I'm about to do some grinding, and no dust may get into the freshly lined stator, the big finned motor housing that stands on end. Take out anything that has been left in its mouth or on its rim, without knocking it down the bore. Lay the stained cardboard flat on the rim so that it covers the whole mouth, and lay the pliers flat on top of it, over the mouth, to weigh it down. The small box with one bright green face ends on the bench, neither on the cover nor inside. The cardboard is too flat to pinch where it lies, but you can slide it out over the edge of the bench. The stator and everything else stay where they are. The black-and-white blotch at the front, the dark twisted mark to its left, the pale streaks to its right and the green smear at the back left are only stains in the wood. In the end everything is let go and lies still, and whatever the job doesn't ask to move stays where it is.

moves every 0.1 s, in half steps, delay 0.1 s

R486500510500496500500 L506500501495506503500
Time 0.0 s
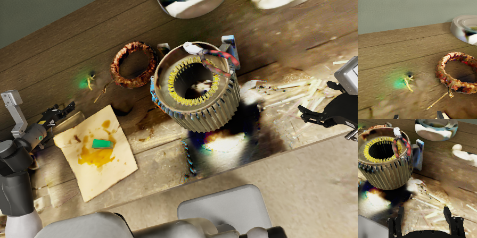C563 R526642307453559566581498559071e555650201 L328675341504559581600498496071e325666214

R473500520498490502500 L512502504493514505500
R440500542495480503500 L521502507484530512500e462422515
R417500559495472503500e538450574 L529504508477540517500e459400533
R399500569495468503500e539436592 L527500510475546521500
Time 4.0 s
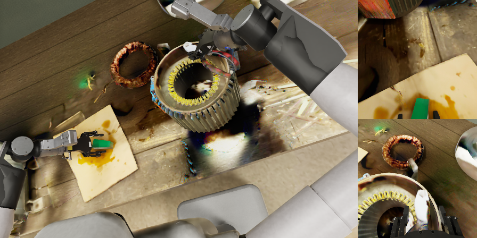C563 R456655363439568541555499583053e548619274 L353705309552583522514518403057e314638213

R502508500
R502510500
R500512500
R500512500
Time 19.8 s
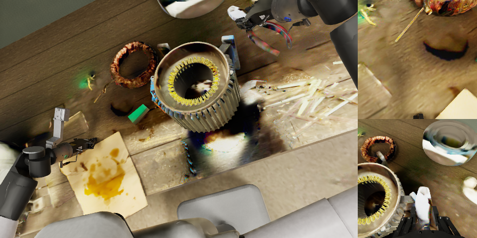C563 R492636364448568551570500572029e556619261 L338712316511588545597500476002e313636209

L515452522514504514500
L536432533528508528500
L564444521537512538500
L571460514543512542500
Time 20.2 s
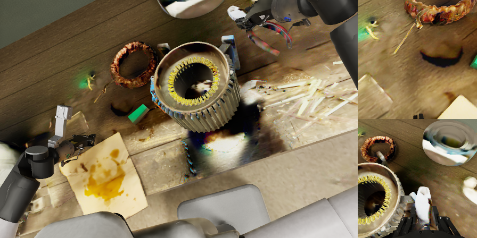C563 R492636364448568551570500572029e556619261 L341704319499583555595518475002e314636209

L583480500541514542500
L583484500540516544500
L583486496541514542500
L582486493541512540500
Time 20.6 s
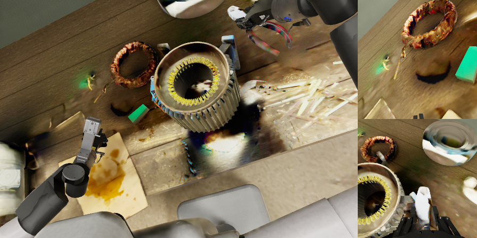C563 R492636364448568551570500572029e556619261 L354697321479558579580557480002e315641213

L577484483541506538500
L570480476543500536500
L555474457546490529500
L536470443550482521500e586674403
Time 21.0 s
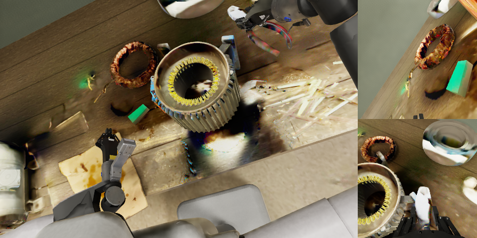C563 R492636364448568551570500572029e556619261 L367690318469520593559581502002e321657219

L498470415548464501500e613672346
L467468392548452487500e635644327
L443472373541450480500e637598319
L434482367532454476500e627550330
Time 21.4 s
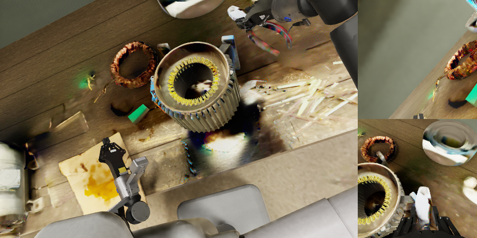C563 R492636364448568551570500572029e556619261 L369679303451486586553574542002e339682198

L443496373518468486500
L455500376510480497500
L465508376501492508512e529424363
L467518374494498515512e525398364
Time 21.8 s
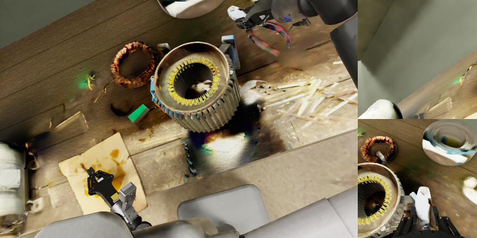C563 R492636364448568551570500572029e556619261 L359676274435477573547563562006e355678165

L473530373484504524517
L477534374480510529511
L483540376475516535515e533358412
L483544376470516538511e555368427
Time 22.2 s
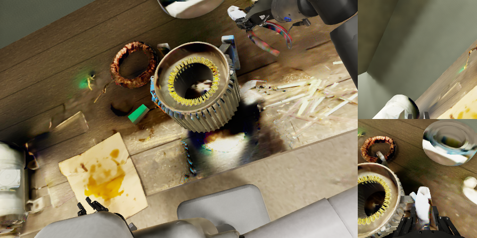C563 R492636364448568551570500572029e556619261 L356681253444473578539575554023e358658146

L479548374468514538515
L479546374470516538511
L482556384468520540515e605442470
L481566390466522542511e612476481
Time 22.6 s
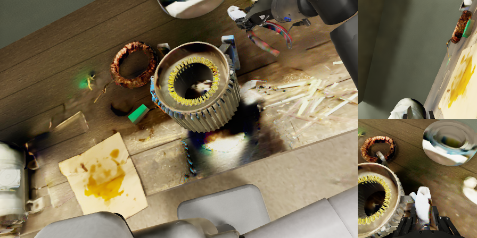C563 R492636364448568551570500572029e556619261 L355690229465477591523592533041e370637135

L484582439464526537506
L488594482461526531500
L497570510473524520500e487524504
L496544512484516514500e504524503
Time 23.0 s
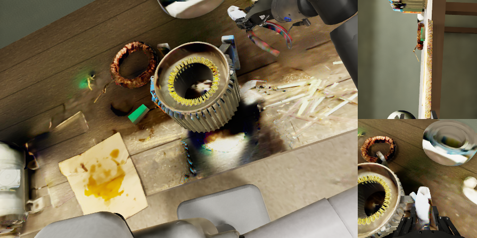C563 R492636364448568551570500572029e556619261 L355707219487496599505600505049e379636133

L491518507495506507500
L492502503
L496498501
L496498501
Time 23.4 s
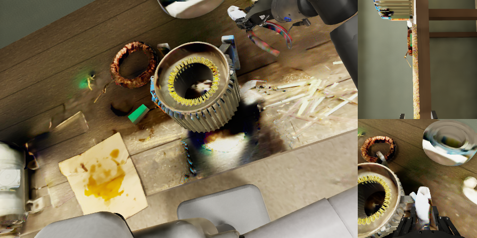C563 R492636364448568551570500572029e556619261 L354711220492500600501600500049e379638134

L496498501
L496498501
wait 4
L499500518
L497498536
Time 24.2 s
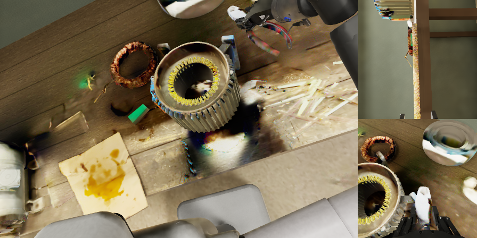C563 R492636364448568551570500572029e556619261 L354711220492500600500600500049e379639134

L496494560502500500491
L494494572502500500491e520530505
L495492566502500500490e526532504
L495490552502498500494
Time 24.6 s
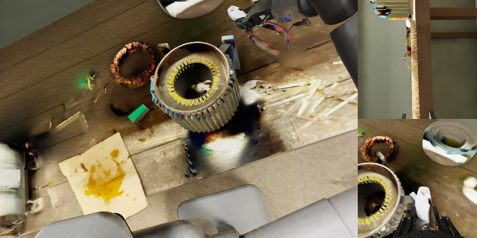C563 R492636364448568551570500572029e556619261 L353711232493501600501600499041e380642134

L498494528502498500461
L499496510502498500463
L498498500500500500476
L500500500500500500489
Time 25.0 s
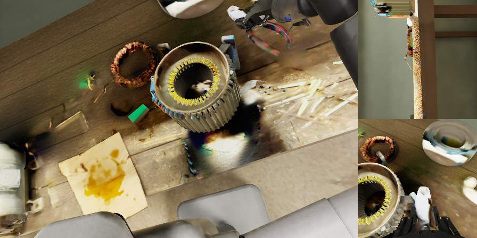C563 R492636364448568551570500572029e556619261 L353710237493500600500600500013e381645135

L500500500500500500489
L500500500500500500489
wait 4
L499482494500504500490
L497466490500508500490
L492432513500518500490
L486406538500526500490e476458497
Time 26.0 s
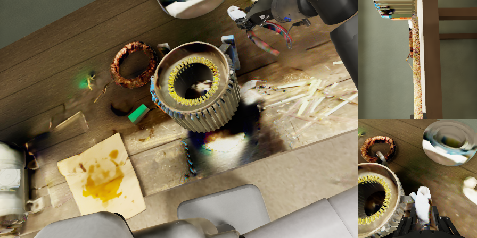C563 R492636364448568551570500572029e556619261 L352705236497500600501600500013e379641134

L485396565502530502490e474476500
L481398576501528504490
L486398587501530504490
L487402589501530504490e441520516
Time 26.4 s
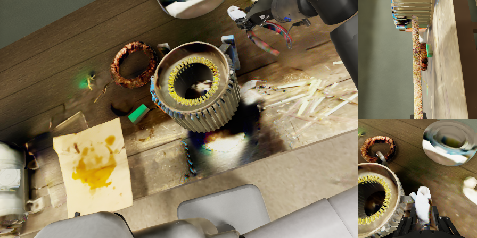C563 R492636364448568551570500572029e556619261 L348686249516500599502600499013e371636135

L493404592502530502490e438536524
L493402594505526505490
L515410597503530505490
L533418598502530502490
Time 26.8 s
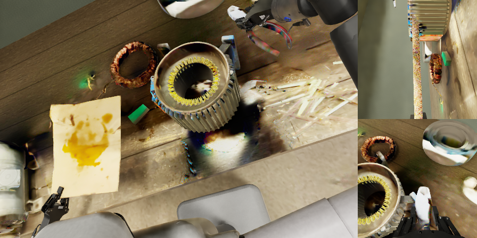C563 R492636364448568551570500572029e556619261 L346667268534500594502600499013e355640141

L559432597502530502490e412532566
L575442595501528504490e419540575
L593450586504526503490
L606466578504524503490
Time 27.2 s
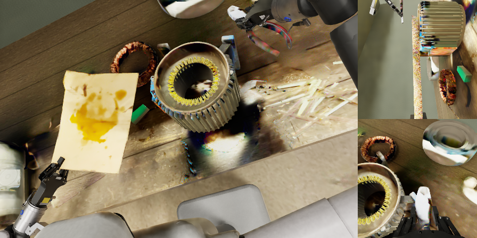C563 R492636364448568551570500572029e556619261 L357654288551501586501600499013e336642155

L618486567502522500490
L623494560500520500490
L628502552498518500490
L628506548500518500490
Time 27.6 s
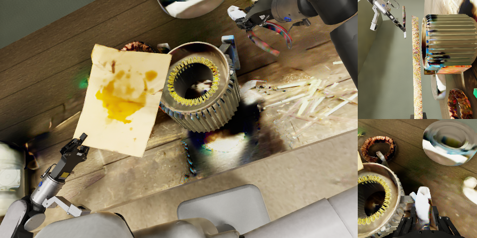C563 R492636364448568551570500572029e556619261 L382651304562499578501600500013e320635179

L631510547500518502490
L631512547497518504490
L625514544498518502490
L619514543500516502490e525442667
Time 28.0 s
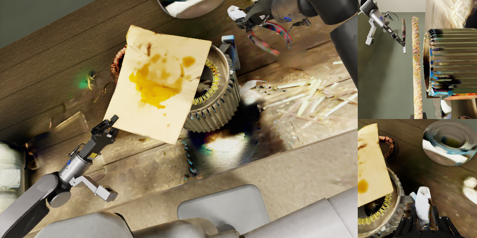C563 R492636364448568551570500572029e556619261 L407652314570499571501600500013e314622208

L589510531500512502490e526468617
L560508517499508504490
L525502512
L508500503
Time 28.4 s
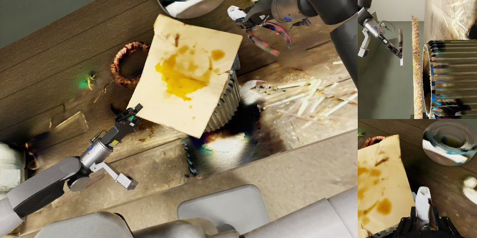C563 R492636364448568551570500572029e556619261 L420653319574501567500600499013e317617227

hold
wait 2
L504514499
L511530495
L509536495
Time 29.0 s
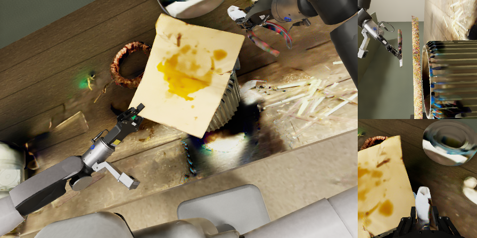C563 R492636364448568551570500572029e556619261 L421655319574500568500600500013e318617229

L505534497
L500520500500500500529
L500508500500500500529e498512500
L500502500500500500522e497510495
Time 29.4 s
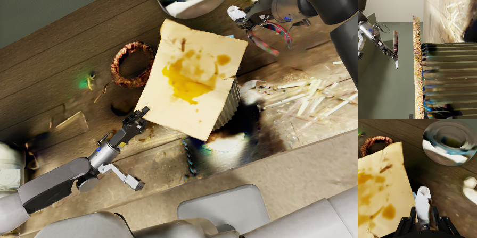C563 R492636364448568551570500572029e556619261 L422659318574500567500600500026e319619232

L498500500500500498506
hold
hold
hold
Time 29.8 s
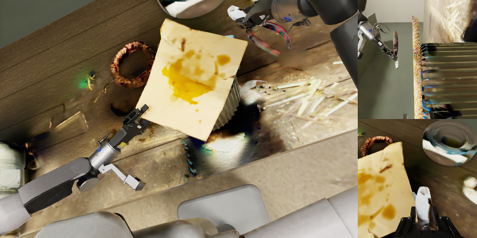C563 R492636364448568551570500572029e556619262 L421660318574500567500600500039e318620230

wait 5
R484504496 L486500488
R469508492500496500490 L469500473
R432520482500486500490 L444500452
R404528476500482500490 L428500435
R385534468500480498490 L435498446
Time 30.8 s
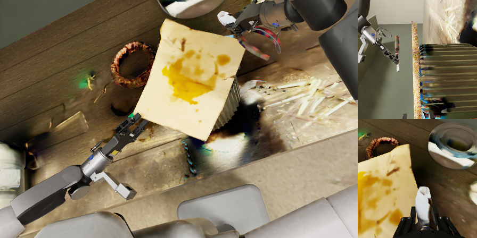C563 R483638362445567549566500575029e555619263 L414660311575500566500600500039e315621220

R379534467500478498490 L451496463
R375530466498478500490 L476496483
R377528467498480500490 L492498497
R385530468500480498490
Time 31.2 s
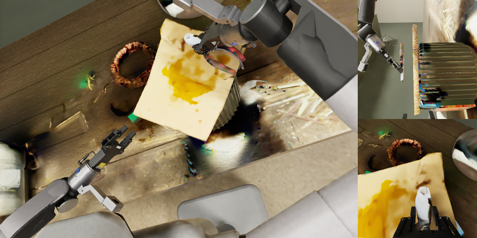C563 R458644356438567541555500584029e551616270 L405660304574500567500600500039e313624204

R394534467500482498490
R438544479498490500490
R477554491
R500546500
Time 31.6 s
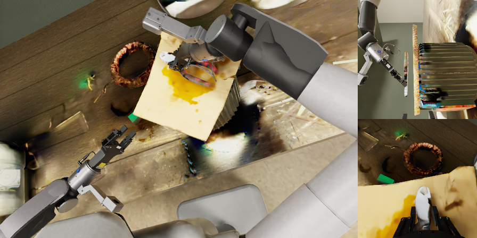C563 R441651351435567535546499589029e546615277 L406660304574500567500600500039e313624204

R502536498
R502516500500500500524
R504508501500500500524
R504504501500500500520
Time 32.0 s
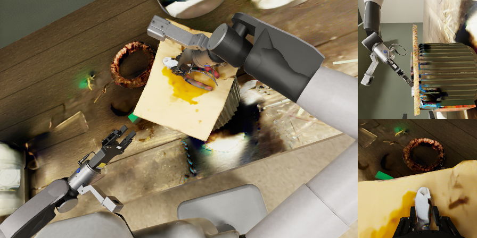C563 R441656351435568534546500589039e546617277 L406660304574500567500600500039e313624204

R502504500500500500505
R502504500
R502504500
R502504500
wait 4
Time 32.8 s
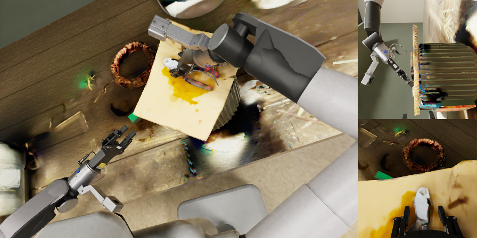C563 R441656351435567534546499589051e546617276 L406660304574500567500600500039e313624204

R504484499
R506470497
R527438508502506500500
R544416516502512500500
R573430543502522502500
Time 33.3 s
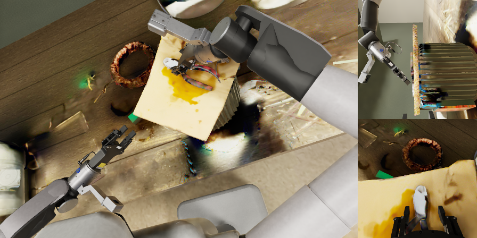C563 R445650351436569535548500588051e547616275 L406660304574500567500600500040e313624204

R594458562502530502500
R604480567502534500500
R596484562502532500500
R569488544500522500500
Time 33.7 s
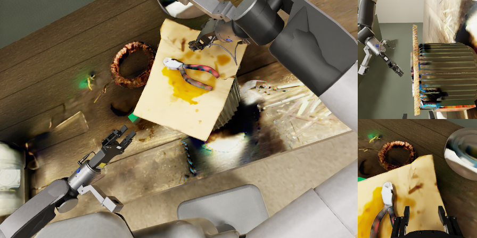C563 R464642363445568548565499576051e550616271 L406660304574500567500600500039e313624204

R544490528500514502500
R520494515500506500500
R507496505
hold
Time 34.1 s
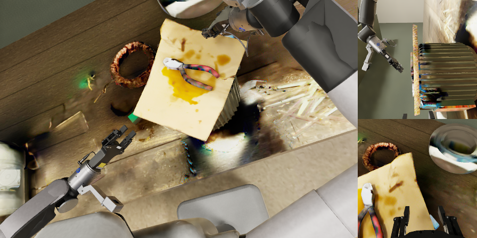C563 R472641368449568553571499570051e551616270 L406660304574500567500600500039e313624204

hold
hold
hold
hold
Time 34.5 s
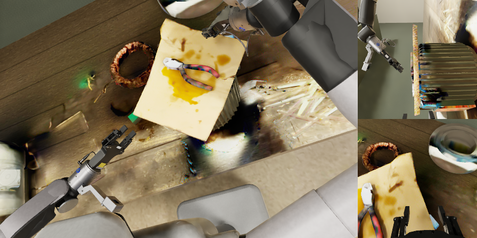C563 R472641368449568553571499570051e551616270 L406660304574500567500600500040e313624204

hold
hold
hold
hold
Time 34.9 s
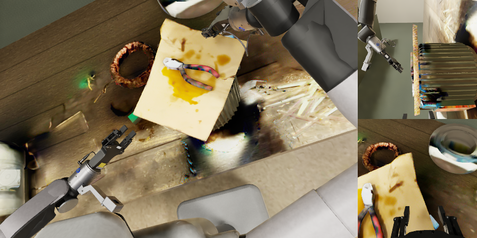C563 R472641368449568553571499570051e551616270 L406660304574500567500600500039e313624204

hold
hold
hold
hold
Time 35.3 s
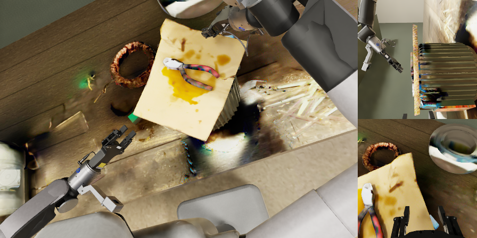C563 R472641368449568553571499570051e551616270 L406660304574500567500600500039e313624204

done
